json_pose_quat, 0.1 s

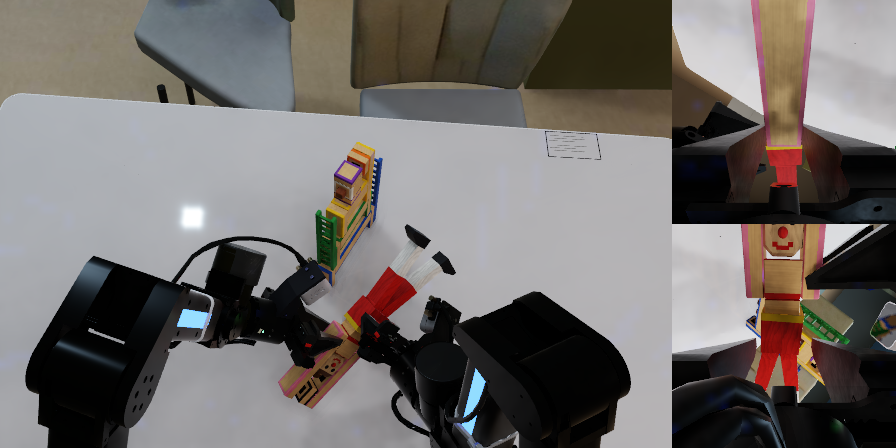R 334 -90 165, 81 37 -45, 12 65 75, 53. L 332 -21 145, 2 -80 -60, 82 36 -44, 31. Camera 6 -11 1023, 50 -2 -86, -4 -100 1
{"right": {"position": [0.334, -0.090, 0.165], "rotation": [0.395, 0.240, 0.817, 0.344], "gripper": 0.053}, "left": {"position": [0.332, -0.021, 0.145], "rotation": [0.216, 0.410, 0.795, -0.391], "gripper": 0.031}}

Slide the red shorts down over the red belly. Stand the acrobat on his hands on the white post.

{"right": {"position": [0.326, -0.098, 0.183], "rotation": [0.397, 0.240, 0.816, 0.345], "gripper": 0.054}, "left": {"gripper": 0.000}}
